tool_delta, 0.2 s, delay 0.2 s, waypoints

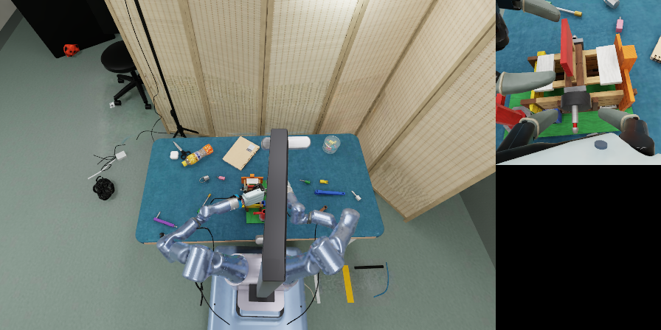R 90 1273 588, -68 74 -4, 4 9 100, 45, tips -6 64 135, -5 130 142, -12 86 85, -30 86 81, -49 91 78. L 22 1227 564, 3 51 86, 100 0 -4, 71, tips -8 50 136, -8 140 145, 5 86 85, 23 87 81, 41 93 78. Camera 1403, -1 87 49, 100 1 0

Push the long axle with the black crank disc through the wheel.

R500500500500500500506t500500500i500499500r500500500l500500500 L501494503502501500505t500501500i500500500m500500500
